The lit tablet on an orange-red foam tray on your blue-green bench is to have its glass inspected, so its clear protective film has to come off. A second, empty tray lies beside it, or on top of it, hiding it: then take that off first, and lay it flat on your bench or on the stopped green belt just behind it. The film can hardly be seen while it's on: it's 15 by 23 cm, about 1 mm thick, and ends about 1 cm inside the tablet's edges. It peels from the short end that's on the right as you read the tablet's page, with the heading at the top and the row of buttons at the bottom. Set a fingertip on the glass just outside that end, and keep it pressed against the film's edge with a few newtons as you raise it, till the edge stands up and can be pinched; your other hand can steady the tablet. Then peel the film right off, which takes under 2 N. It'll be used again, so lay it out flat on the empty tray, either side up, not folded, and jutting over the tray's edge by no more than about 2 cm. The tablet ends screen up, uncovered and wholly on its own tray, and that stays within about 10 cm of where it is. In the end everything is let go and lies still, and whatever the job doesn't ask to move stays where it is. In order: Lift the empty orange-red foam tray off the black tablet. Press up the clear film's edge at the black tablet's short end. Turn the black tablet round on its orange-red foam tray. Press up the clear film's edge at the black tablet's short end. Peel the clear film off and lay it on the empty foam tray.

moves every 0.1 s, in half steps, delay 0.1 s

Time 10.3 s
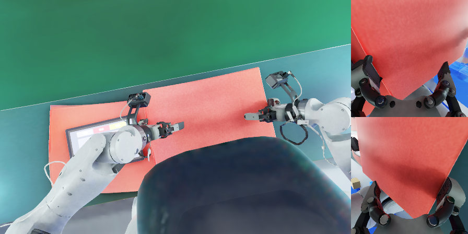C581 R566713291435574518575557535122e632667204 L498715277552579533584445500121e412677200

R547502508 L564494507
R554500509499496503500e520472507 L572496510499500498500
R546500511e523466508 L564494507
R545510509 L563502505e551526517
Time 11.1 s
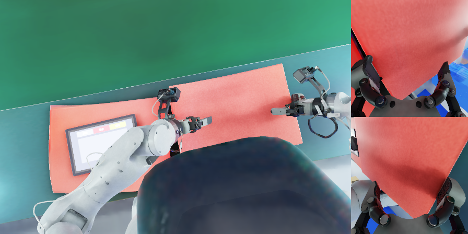C581 R585717295435574518574557535122e637661206 L518719281552579533583445500121e429686208

R517518499 L533510501
R512516497 L529508501e535514489
R508512499 L525504502e536514487
R504508500 L522504499
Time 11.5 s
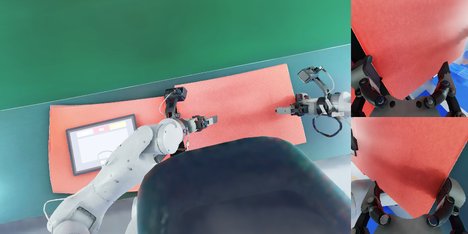C581 R590720296435574517575557535122e638658207 L522721282552579533584445500121e434688208

R502506499e507488506 L519502498
R502506499e507486506 L519502498
R504508498 L522502499
R501508497 L519502498e528510488
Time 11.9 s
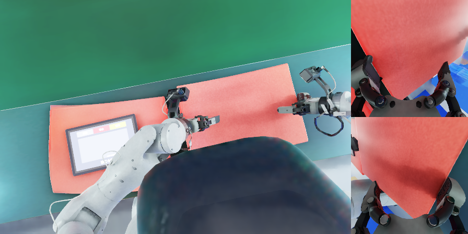C581 R592722296435574517575557535122e639657208 L524723282552579532583445500121e437689207

R497502499 L514496498e522508486
R495500498 L511494495
R492498497 L510494498
R492498497 L510494498
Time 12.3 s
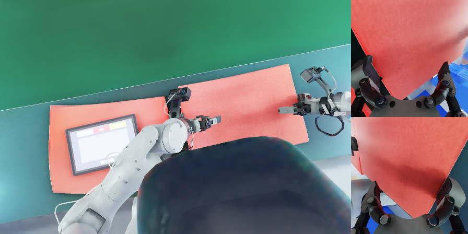C581 R592722296436574517575557535122e639657209 L525724282552579533583445500121e439690206

R492498497 L510494498
R492498497 L508494499
R492498497 L508494499
R492498497 L508494499
R492498497 L508494499
R492498497 L508494499
R492498497 L508494499
R492498497 L508492499
R492496497 L508492499
R490508498 L507504497
R490518498 L508514499
R491522495 L507520497
R492518497 L507516497e516506482
R495510498 L503508497e516506482
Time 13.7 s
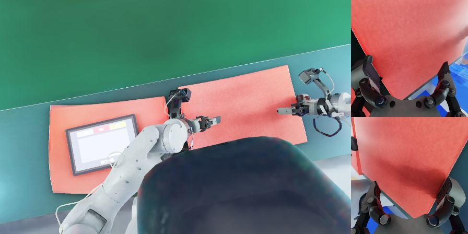C581 R592726296436574517575557535122e639658209 L525727283552579533583445499121e440690204

R499504498 L500500496
R507498501 L491496495
R514496503 L482494495
R518480505 L479482496
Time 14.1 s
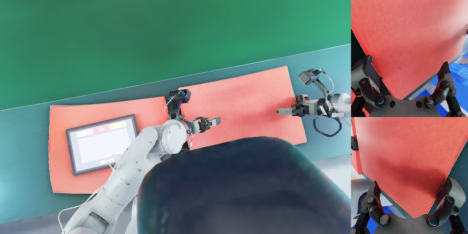C581 R593727296434574517574558535122e639657210 L524727281554578532583444499121e441690202

R518466505 L480468498
R520448507 L478448501e494498501
R521436504 L475434502e491496504
R529442507 L460438502503498501484
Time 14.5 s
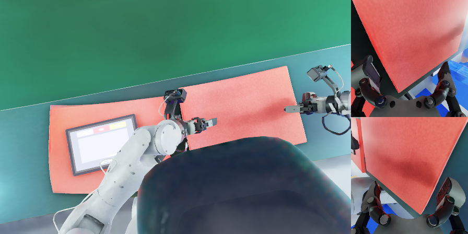C581 R597717297434574517574558535122e640655209 L520718280554578531583444500121e437690202

R534456507 L444450500503498503484
R534466507e515464504 L438462503502496506489
R536466508e518458505 L441460499502498506482
R539468505 L439458500502498506484
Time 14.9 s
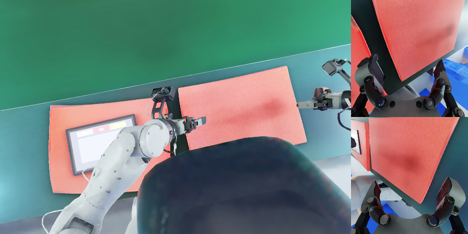C581 R603709299434573517573558535122e642651210 L510709279552579533584446499101e431687202

R535472505 L440462502502496504489
R534468507 L440460502500498504483
R536464508e511466506 L436458499501498506484e436466514
R534466509e512460508 L441458504502496506489e434460513
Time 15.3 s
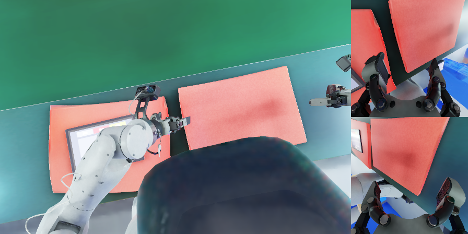C581 R610702300434573517573558535122e643647211 L499701278550581532585448500077e423683203

R535470507 L438460503503498507482
R535470505 L440460502502498506484
R532470508 L444462502502498506489
R520480507e506472504 L464476502e453462503
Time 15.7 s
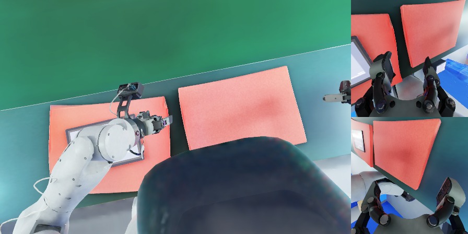C581 R616697300434574516574558535122e645642213 L488694278546582534587451500060e413677204

R509490505e507468501 L470480502503498501484e451458503
R503502497 L468482501502498504484
R502504495 L468482503502498504489
L475484502
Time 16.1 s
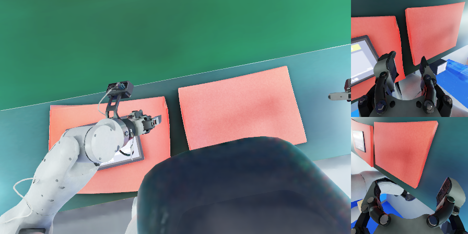C581 R617695301435574517574558535122e646638213 L483690278545582535587451500044e405671204

Re503482501 L478486501e468464501
Re504478500 L482490499e465460504
L481492502500498504500
L486492502
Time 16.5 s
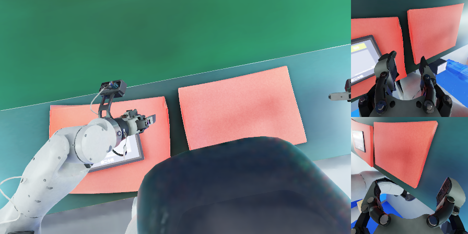C581 R618695301435574517574557535122e646637213 L480688278545582535588452501044e401666204

L487492501
L485492500e480474498
L489494500e478472501
Re503484501 L492498501
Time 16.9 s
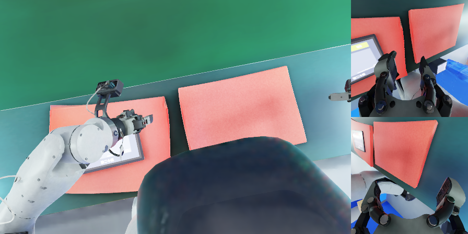C581 R618695301435574517574557535122e646636213 L478687278545582534588452501044e399663204

Re503486501
hold
hold
hold
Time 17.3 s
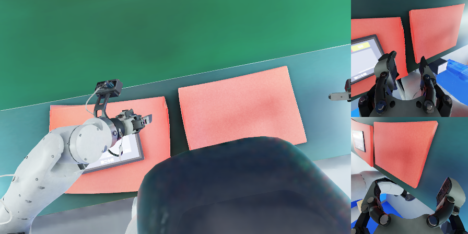C581 R618695301435574517574557535122e646635214 L478687278545583535588452501044e398662204

hold
hold
hold
L493504499499498503500e497496497
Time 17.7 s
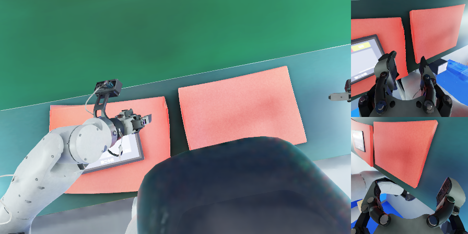C581 R618695301435574517574557535122e646635214 L478687278544583535588452501044e397661203

L476518495497496503500e489488485
L451538488492494506500e481478465
L427558477484490509500e473464448
L405570467481486511500e469448437
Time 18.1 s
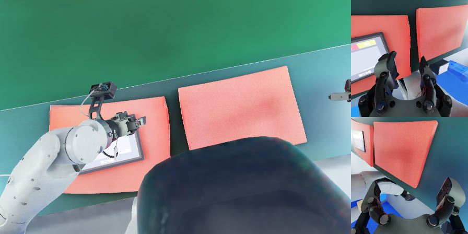C581 R618695301435574517574557535122e646635214 L469693276540586532589456507044e394656197

L387578455480484513500e465430430
L374580445478484516500e465410434
L370574436477486518500e468394446
L368564431476486521500e474380465
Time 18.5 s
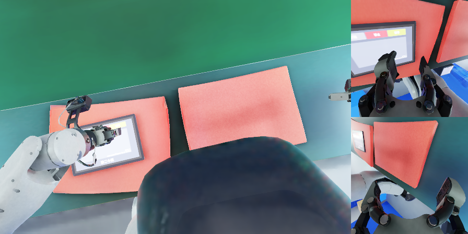C581 R618695301435574517574557535122e646635214 L447707266529593523592466522044e388640187

L371552434476488521500e481372486
L381540440478494520500e490368511
L394530450483498521500e498372536
L413524465486500519500e507374562
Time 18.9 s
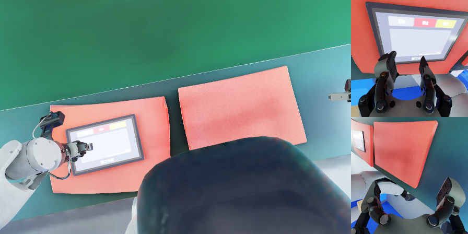C581 R618695301435574517574557535122e646635214 L424715256515598512593482531044e386616188

L434522478487504516500e514394583
L457522490488508512500e522418593
L477522501491510510500e527438599
L494524507492510508500e530458596
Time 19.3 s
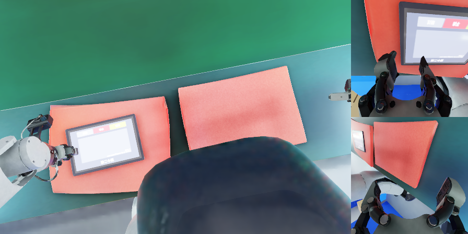C581 R618695301435574517574557535122e646635214 L414720254506600505596493527044e390597205

L508526508493510505500e531474587
L514524512496508502500e528486575
L517520508497506499500e522494556
L511514504e514500533
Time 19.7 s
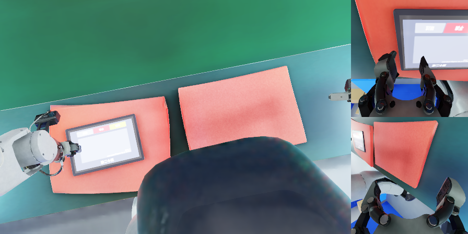C581 R618695301435574517574557535122e646635214 L417723256506600503597494523044e394593217

L505506502e506502515
hold
hold
hold
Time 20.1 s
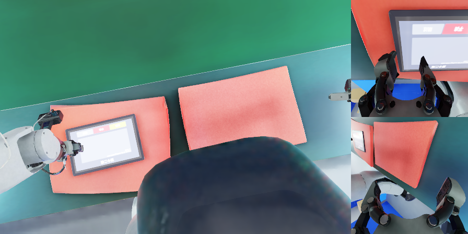C581 R618695301435574517574557535122e646635214 L417724257506600502597494523044e395594220

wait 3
L503510497501502497500
L505518496500502496500
L504518494
L501514497
L500514500
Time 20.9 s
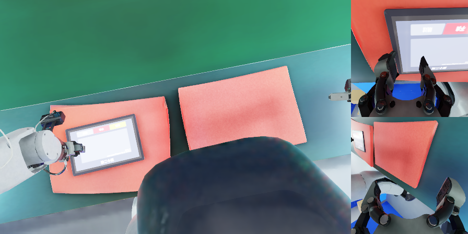C581 R618695301435574517574557535122e646635214 L418727256508600502597492522044e395595221

L500512500
L500510500
L500508500
L500508500
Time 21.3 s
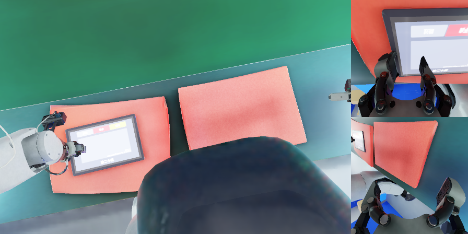C581 R618695301435574517574557535122e646635214 L418729256508600502597492522044e395597222

L500506500
L500506500
L500506500
L500504500
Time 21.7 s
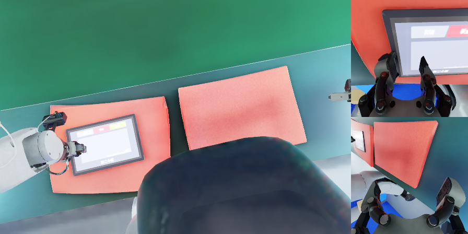C581 R618695301435574517574557535122e646635214 L418730256507600502597492522044e395597223

L500504500
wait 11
L500504500
L500506500500502504500
L502506499500502504495
L503504501502500504495
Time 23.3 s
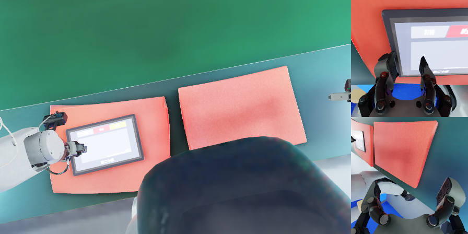C581 R618695301435574517574557535122e646635214 L418730256505600501598495521044e395597224

L504502500501500502495
L505502502501500502494
L507498501501500502494
L507498501501500502494
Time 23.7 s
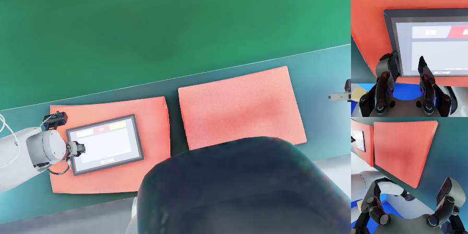C581 R618695301435574517574557535122e646635214 L418730256503600501598497522039e395597224

L509496501501500502495
L509498501501502502494
L509498501500502500495
L511498500498502501495
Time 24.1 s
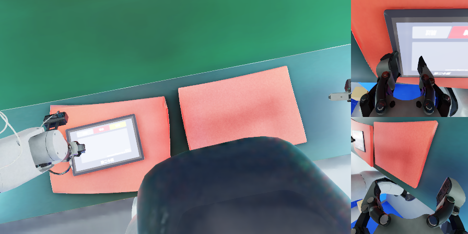C581 R618695301435574517574557535122e646635214 L418730256501600502598499522037e396597225

L511498500499500503507
L512498502499500503500
L509498501497502508500
L504498498496502517500
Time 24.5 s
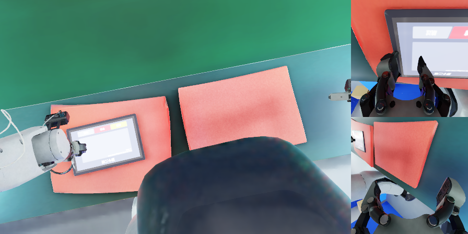C581 R618695301435574517574557535122e646635214 L418729256497600500598503522036e397597228

L504496498495502524500
L504494498492500527500
L504494498492500532507
L504496498492502532500
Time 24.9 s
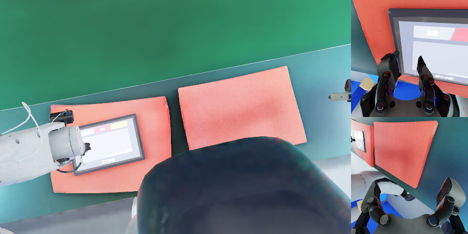C581 R618695301435574517574557535122e646635214 L418728256477597496595523522034e402597235

L506498498495502518500e537502545
L503500501498502505507e523496523
L494498501
L494498501
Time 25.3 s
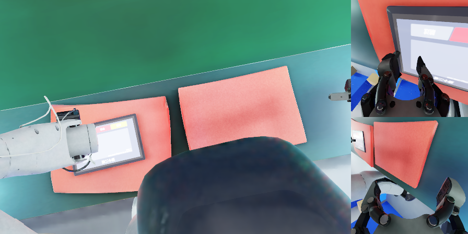C581 R618695301435574517574557535122e646635214 L420728256471595494593530520031e407598241

L494498501499500503507
L494498501
L496498500
L497500499501500502507
